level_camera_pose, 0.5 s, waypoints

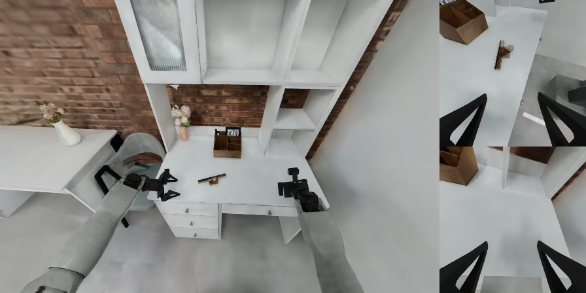R 358 665 444, 9 59 81, 99 -17 1, 89. L -227 684 433, 78 57 26, 32 0 -95, 89. Base. Camera 779, 0 67 74, 100 0 0
R590666361509559581599483501089 L443671358578557526532500405089 B500500500

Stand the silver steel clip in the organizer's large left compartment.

B520485500
